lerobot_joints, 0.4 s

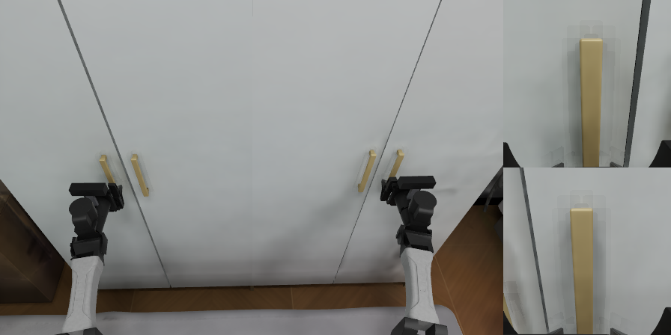R joints -14 95 96 -2 -14 0, 520 -455 374, 100 0 -2, 0 -100 -1, 49. L joints 9 95 94 -1 11 0, 525 416 369, 100 -3 -2, -3 -100 0, 48. Camera -203 3 1279, 66 -2 -75, -3 -100 0
{"right_j1.pos": -14.1, "right_j2.pos": 95.2, "right_j3.pos": 96.4, "right_j4.pos": -2.4, "right_j5.pos": -14.5, "right_j6.pos": 0.1, "right_grip.pos": 66, "left_j1.pos": 9.3, "left_j2.pos": 94.7, "left_j3.pos": 94.5, "left_j4.pos": -1.0, "left_j5.pos": 10.5, "left_j6.pos": -0.1, "left_grip.pos": 65}

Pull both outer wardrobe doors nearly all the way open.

{"right_j1.pos": -13.1, "right_j2.pos": 97.2, "right_j3.pos": 98.6, "right_j4.pos": -2.6, "right_j5.pos": -12.4, "right_j6.pos": 0.1, "right_grip.pos": 65, "left_j1.pos": 8.1, "left_j2.pos": 96.6, "left_j3.pos": 96.8, "left_j4.pos": -1.0, "left_j5.pos": 8.6, "left_j6.pos": -0.2, "left_grip.pos": 65}
